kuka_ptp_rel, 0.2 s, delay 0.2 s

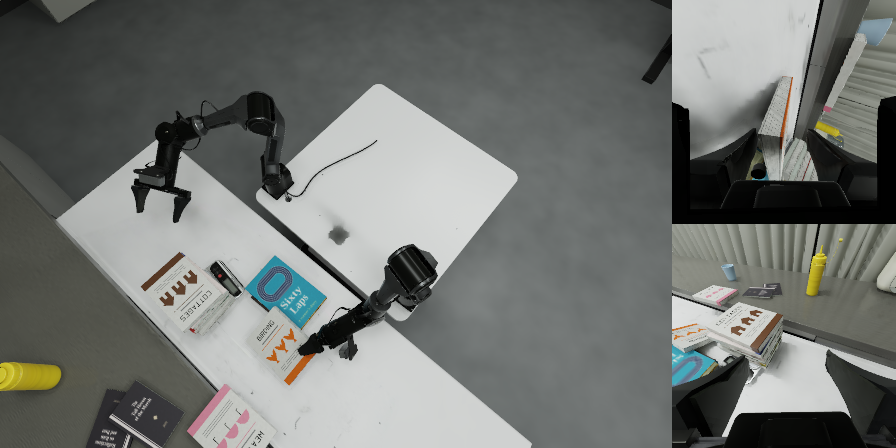R joints -41 78 -57 65 62 -95, 347 -362 244, 78 38 -50, 44 -90 0, 98. L joints -18 95 -17 11 -48 -108, 325 174 66, 81 -37 -46, 50 1 87, 61. Camera 338 294 1181, -29 -26 -92, -66 75 0

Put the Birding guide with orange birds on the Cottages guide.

R: GRIP(99.4)
L: PTP_REL {A1 -0.20, A2 0.75, A3 0.66, A4 -0.52, A5 -1.26, A6 0.41}
L: GRIP(17.0)
